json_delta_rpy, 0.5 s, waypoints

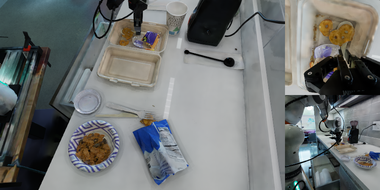R 597 263 35, -2 -2 -100, 10 99 -2, 10. Camera 587 -308 539, 2 45 -89, 100 -5 -1

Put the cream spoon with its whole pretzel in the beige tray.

{"arm": {"position": {"x": 1.1, "y": -0.1, "z": -6.3}, "rotation": {"roll": 0.9, "pitch": -1.1, "yaw": 0.0}, "grip": 0.24}}
